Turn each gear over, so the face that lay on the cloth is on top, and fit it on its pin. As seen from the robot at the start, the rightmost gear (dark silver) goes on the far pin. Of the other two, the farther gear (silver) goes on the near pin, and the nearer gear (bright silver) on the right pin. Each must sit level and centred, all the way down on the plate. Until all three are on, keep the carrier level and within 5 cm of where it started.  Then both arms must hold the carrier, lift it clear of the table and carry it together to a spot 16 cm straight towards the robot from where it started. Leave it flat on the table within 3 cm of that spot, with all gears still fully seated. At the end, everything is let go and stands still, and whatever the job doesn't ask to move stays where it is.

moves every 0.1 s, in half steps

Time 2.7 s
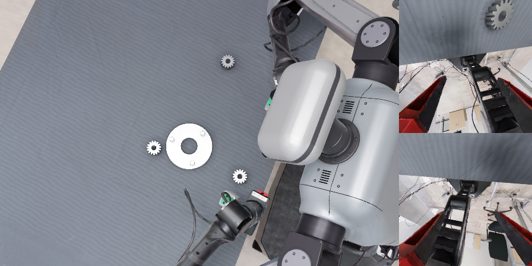C580 R578826311530590468540519590085 L546824251534593510541476588086

L477500514499500503474
L449502530499498507474
L417500551499496513485
L400498563498496516500
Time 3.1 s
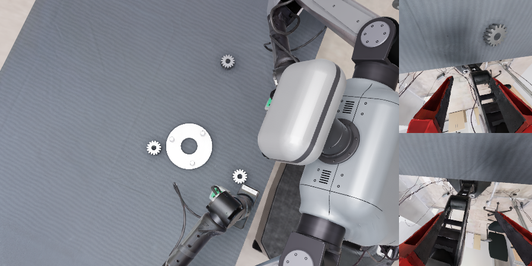C580 R578826311530590468540519590085 L537825256531595507541480589061

L392498568498498516500
L393496570498498516500
L392496568498496516500
L394496568500496515500
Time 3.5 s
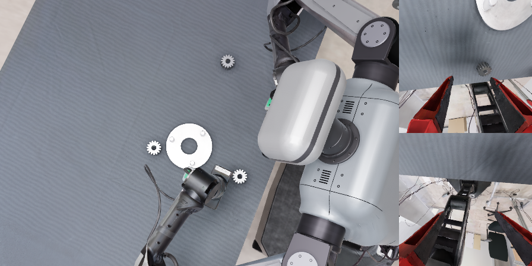C580 R578826311530590468540519590085 L518825267522597505541486590061

L394496568500496515500
L396496567498496516500
L396494569498496516500
L398494568497498514500
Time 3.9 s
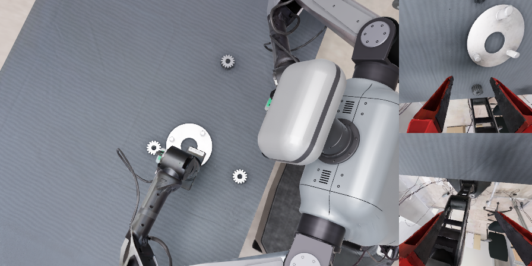C580 R578826311530590468540519590085 L498825279513599503540492591061

L397494566497498514500
L397494566497496514500
L399496565497496514500
L399498565495496515500
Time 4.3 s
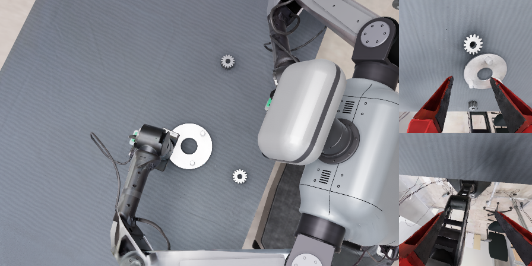C580 R578826311530590468540519590085 L479826291505600500539498592061

L429516549498498512500
L459532532501500508500
L484526513
L494514502
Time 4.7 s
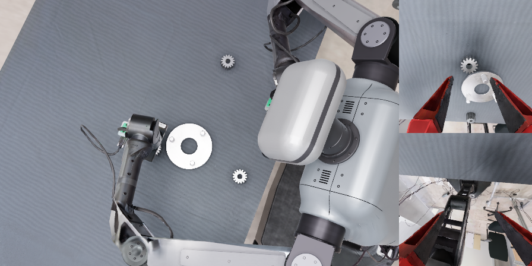C580 R578826311530590468540519590085 L473829296501600499539500592061

L494502500
L492500501
L492500501
L492500501
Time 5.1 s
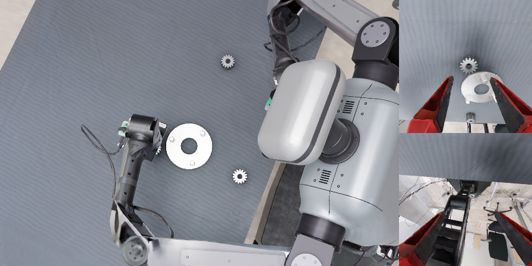C580 R578826311530590468540519590085 L472830296501600500539500592061

L494498500
L495500498
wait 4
L496518500
L491538499
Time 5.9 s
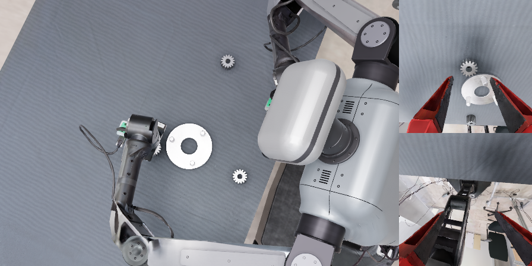C580 R578826311530590468540519590085 L470831297499600501539500592061

L492550497
L497554497
L502546499
L507538501
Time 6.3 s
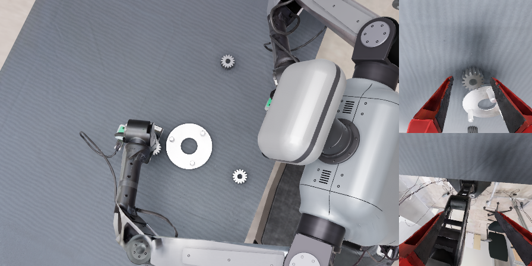C580 R578826311530590468540519590085 L469840296500600500538500592061

L507528501
L507520501
L505510502
L505504502
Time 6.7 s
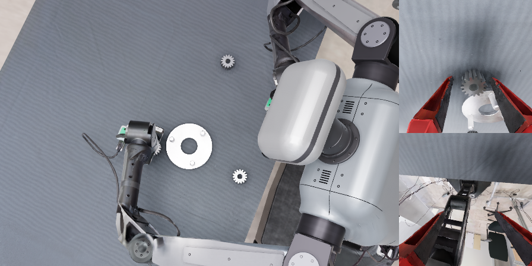C580 R578826311530590468540519590085 L469843296500600500538500592061

L503502503
hold
hold
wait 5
R479496502492492508475 L500500500497500499460
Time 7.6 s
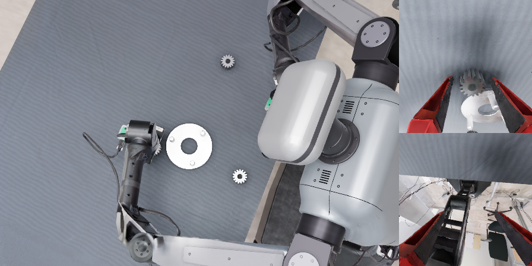C580 R577826310530590467538521590080 L469843296500600500538500592054

R458490504483482516475 L499500498497500499460
R430486514476476525485 L500498500500500500460
R415484520472472531500 L499498498500500500460
R406484524469476535500 L499498498500500500460
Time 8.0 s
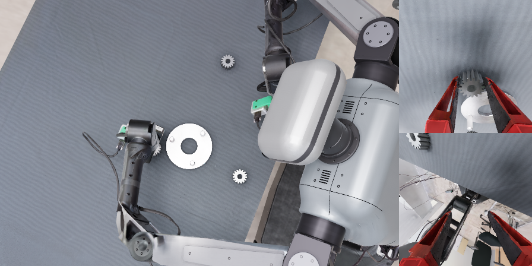C580 R565823311522586454512544589060 L469843297500600500539500592040

R408484523468478533500 L499498498500500500460
R410486524469480535500 L500470500
R413484521467482535500 L500440500
R418484521463486537500 L499404507514498497490
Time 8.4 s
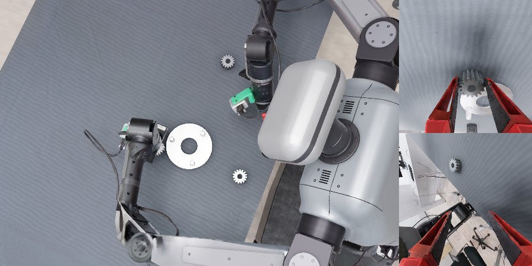C580 R548819313511575435481565573060 L472837297503600501539498592040

R418484521463490537500 L491382515527498493490
R420486522463494537500 L492398516544498486490
R421486519463496537500 L490424517554496484490
R423488519464500539500 L496448510554494480490
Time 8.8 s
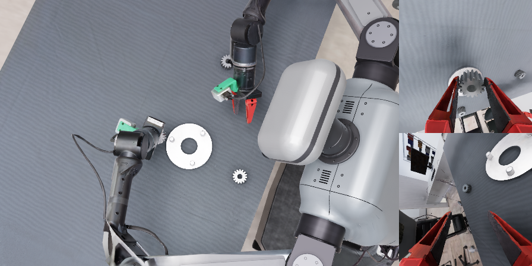C580 R533815315497556417454573551060 L474821303515594532538465586040

R427488517465502540500 L499460507554494478490
R429490516467504542500 L501466513555496477490
R428490515467506542500 L505470513555496475490
R427488513470506543500 L505472513555494475490
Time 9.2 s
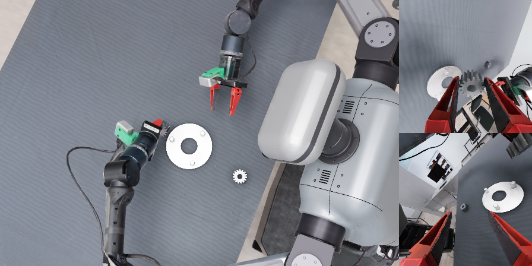C580 R518811318482531406430563534060 L477813308529570565530429564040

R428488508473508544500 L503472514554494473490
R425486507473510546500 L503474514554494473490
R425488507476510547500 L505474517553492472490
R425488507479510548500 L508476518552494470490
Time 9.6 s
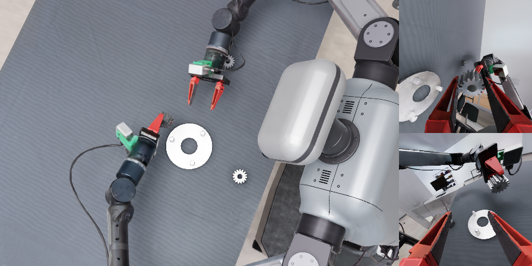C580 R503807321470505405413539530060 L479805312538533586516406529040

R424486503479512548500 L508478520552494470490
R424484503481512549500 L508484518543496474490
R423484502481512549500 L516486517534500477490
R435486499484510541500 L512490514519502488490
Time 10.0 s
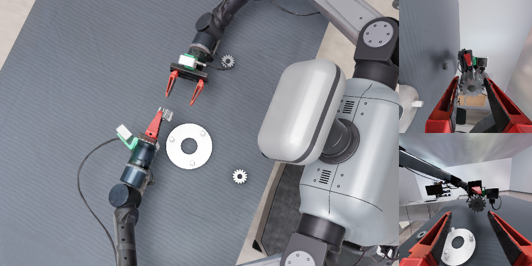C580 R488803324464482409407509535060 L480802314538503593501400502040

R446492496490510532500 L508496508506502493490
R472496494494504518500 L502496504
R491500495 L501494502
R500502496 L501494502
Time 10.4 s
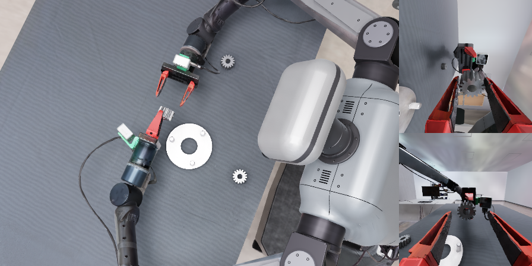C580 R483802323464474410407499538060 L480802315538501592500400501040

L503494501
L503494501
L501496502
L501496502
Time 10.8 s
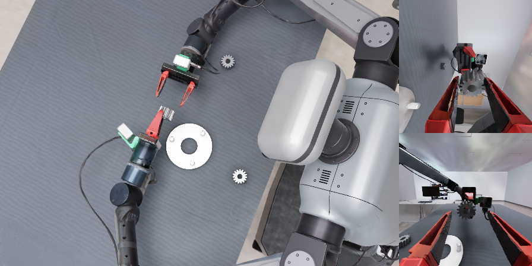C580 R484803323464474410407499538060 L480802315538500592499400501040

hold
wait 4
R497498486
R496498474
R496496463498502501500
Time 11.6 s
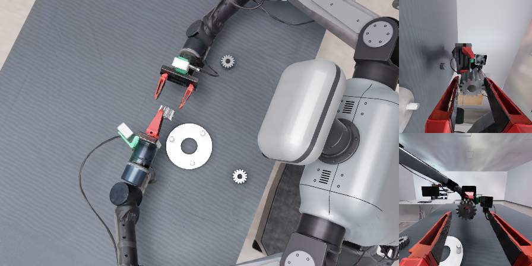C580 R483803321463474411408500538060 L480801315539500592499400501040

R497494460
R495494467
R494492474
R494492481
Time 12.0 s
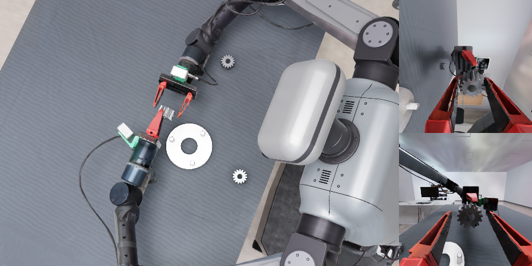C580 R482802315463474411408500539060 L480801315539500592499400501040

R497492486
R497494493
R498496496
R499496498
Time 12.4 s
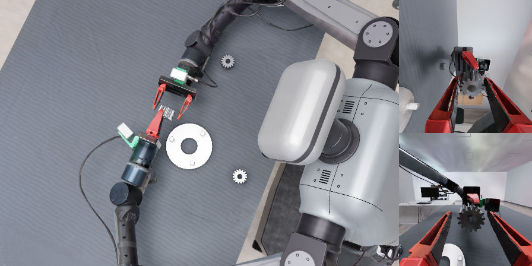C580 R482802314463473411408500538060 L480801315539500592499400501040

R497496499
R497496499
hold
R500498500498500501460
R500498500498500501460
R500500500500500500460
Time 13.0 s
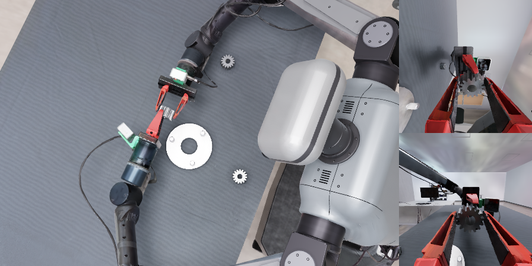C580 R481802314462473411408501539042 L480801315539500592499400500040

R500500500500498500460
R500500500500498500460
R502498499500500500460
hold
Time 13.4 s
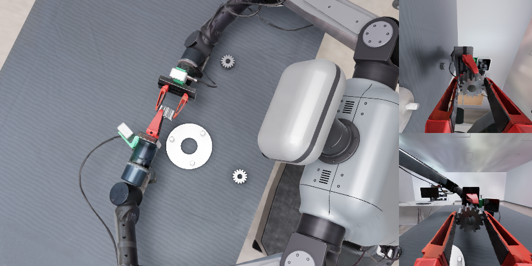C580 R481802314463473411408501539042 L480801315539500592499400500040

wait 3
L500500500500500500520
L500500500500500500520
L500500500500500500518
L500506500
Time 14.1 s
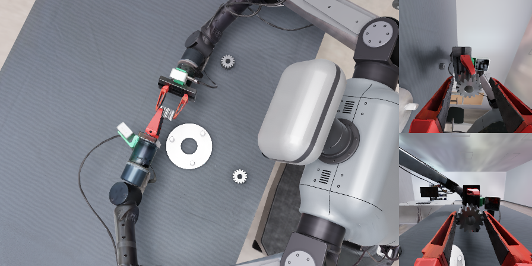C580 R481802314462474411408501539042 L480800315539500592499400500059

L502506499
L502506499
hold
R510504509507492497490 L492504471496498502500
R521510519516486491490 L487504443493498503500
R521516504533480486490 L502516406472498511500
